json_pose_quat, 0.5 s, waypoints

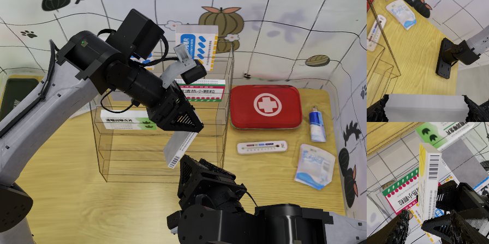R 156 -54 301, 83 35 -44, -2 79 61, 39. L 249 -54 298, -24 -76 -60, -80 -19 57, 62. Camera -47 -26 869, 45 -1 -89, -1 -100 1
{"right": {"position": [0.156, -0.054, 0.301], "rotation": [0.445, 0.143, 0.836, 0.287], "gripper": 0.039}, "left": {"position": [0.249, -0.054, 0.298], "rotation": [0.437, 0.765, -0.461, 0.104], "gripper": 0.062}}

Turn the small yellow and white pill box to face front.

{"right": {"position": [0.159, -0.054, 0.300], "rotation": [0.441, 0.152, 0.843, 0.269], "gripper": 0.038}, "left": {"position": [0.249, -0.053, 0.302], "rotation": [0.441, 0.760, -0.464, 0.107], "gripper": 0.058}}
